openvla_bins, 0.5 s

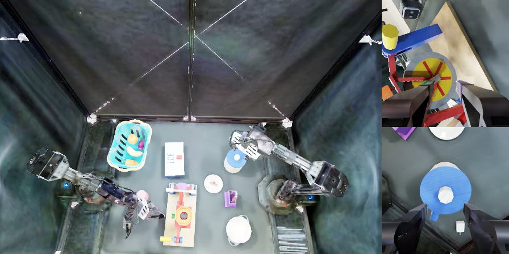R 238 130 1127, -3 44 90, -71 -64 29, 51. L -141 403 1065, 71 53 47, -46 -15 87, 29. Camera 1247, 2 -44 -90

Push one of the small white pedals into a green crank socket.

128 128 128 128 128 128 215 112 132 139 153 101 177 128
